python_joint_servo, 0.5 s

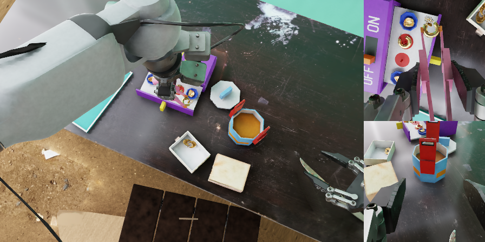R joints -5 22 -40 83 60 -6 -49, 564 -204 149, 39 79 -47, 89 -45 0, 60. L joints -44 -69 89 -58 -41 39 67, 641 138 144, 7 -4 -100, -98 -19 -7, 30. Camera 368 34 863, 28 8 -96, 28 -96 0
right.servo_j([-0.079, 0.384, -0.691, 1.448, 1.040, -0.098, -0.855])
right.gripper.move(0.060)
left.servo_j([-0.763, -1.200, 1.554, -1.016, -0.717, 0.678, 1.169])
left.gripper.move(0.030)

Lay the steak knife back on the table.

left.servo_j([-0.714, -1.254, 1.631, -0.742, -0.785, 0.642, 1.250])
left.gripper.move(0.000)
